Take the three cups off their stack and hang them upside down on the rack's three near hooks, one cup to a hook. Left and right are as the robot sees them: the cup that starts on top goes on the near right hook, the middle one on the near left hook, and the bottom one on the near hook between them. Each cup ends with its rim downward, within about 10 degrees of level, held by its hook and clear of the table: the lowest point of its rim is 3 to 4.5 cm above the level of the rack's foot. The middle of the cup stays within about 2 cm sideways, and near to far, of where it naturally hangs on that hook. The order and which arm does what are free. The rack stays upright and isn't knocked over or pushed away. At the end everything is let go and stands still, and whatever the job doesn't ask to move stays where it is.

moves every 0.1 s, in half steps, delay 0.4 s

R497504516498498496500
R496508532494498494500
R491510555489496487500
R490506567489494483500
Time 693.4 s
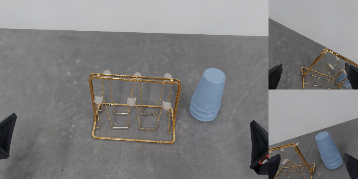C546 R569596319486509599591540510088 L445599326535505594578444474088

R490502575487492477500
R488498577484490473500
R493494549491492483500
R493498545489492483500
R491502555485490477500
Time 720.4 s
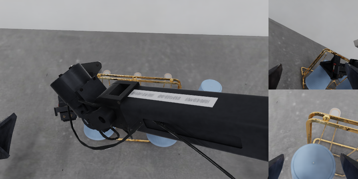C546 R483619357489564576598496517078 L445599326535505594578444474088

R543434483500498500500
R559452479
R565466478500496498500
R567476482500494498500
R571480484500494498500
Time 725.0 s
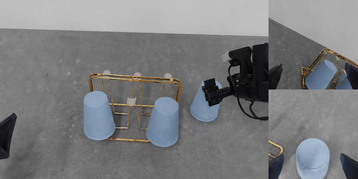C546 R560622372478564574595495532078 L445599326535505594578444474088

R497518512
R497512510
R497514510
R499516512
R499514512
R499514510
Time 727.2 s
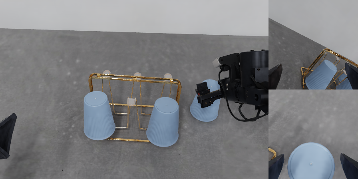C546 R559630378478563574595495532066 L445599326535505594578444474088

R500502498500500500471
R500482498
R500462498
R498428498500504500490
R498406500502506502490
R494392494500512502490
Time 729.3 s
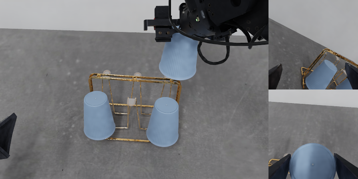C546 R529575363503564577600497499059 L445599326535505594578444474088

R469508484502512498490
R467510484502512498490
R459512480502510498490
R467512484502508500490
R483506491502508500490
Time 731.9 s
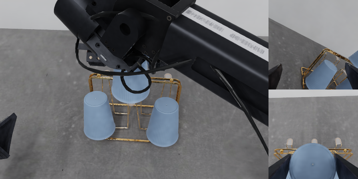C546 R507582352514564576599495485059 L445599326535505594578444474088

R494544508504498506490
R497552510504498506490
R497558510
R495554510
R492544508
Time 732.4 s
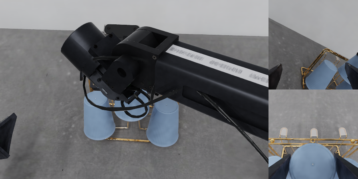C546 R506598352514564575599495486059 L445599326535505594578444474088

R492538506
R492534504
R492526504
R492522502
R492518502
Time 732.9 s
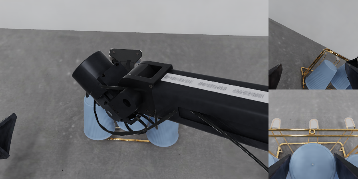C546 R507611354515563576599496485059 L445599326535505594578444474088

R494518502
R494516502
R494516500
R496518500
R496512500
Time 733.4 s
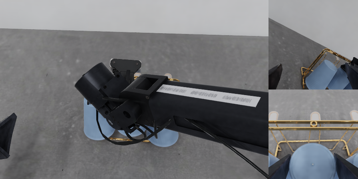C546 R507616355514563576599496485059 L445599326535505594578444474088

R494506500
R494502500
R494502500
hold
hold
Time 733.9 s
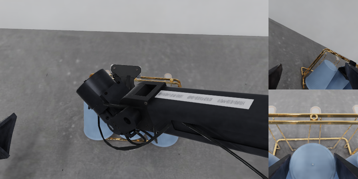C546 R507619355514563576599496485059 L445599326535505594578444474088

hold
hold
hold
R500500500500500500514
R500500500500500500510
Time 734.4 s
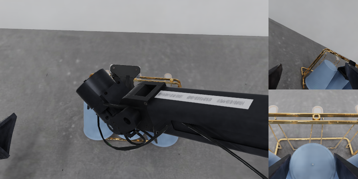C546 R506619355513563576599497486059 L445599326535505594578444474088

R500500500500500500508
hold
hold
hold
R500484496
R502468494
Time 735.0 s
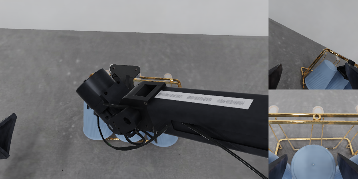C546 R506619355513563576599497486069 L445599326535505594578444474088

R501446486
R503430478
R500420464
R503418456
R506434458
R508448463
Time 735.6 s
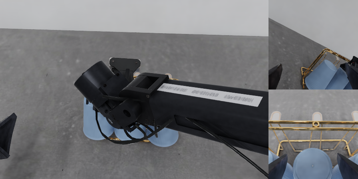C546 R505611353512564576599497487069 L445599326535505594578444474088

R509472479
R508486492
R506494498
R504494500
R504494500
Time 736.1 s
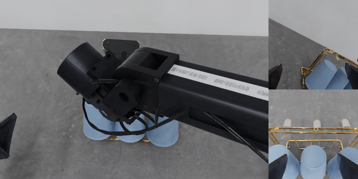C546 R505598345512564576599497487069 L445599326535505594578444474088

R504494500
R504496500
R502496500
hold
hold
hold
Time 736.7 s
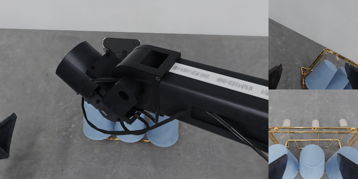C546 R505597345513563576599496486069 L445599326535505594578444474088

hold
hold
hold
hold
hold
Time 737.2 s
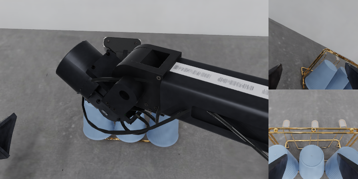C546 R506597345513563576599496486069 L445599326535505594578444474088

hold
hold
hold
hold
hold
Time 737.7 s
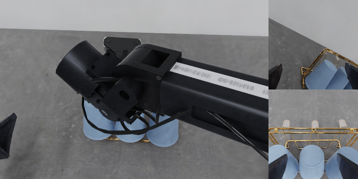C546 R506597345513563576599496486069 L445599326535505594578444474088

hold
hold
hold
hold
hold
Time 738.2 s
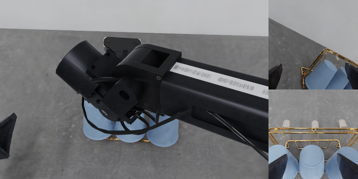C546 R506597345513563576599496486069 L445599326535505594578444474088

done
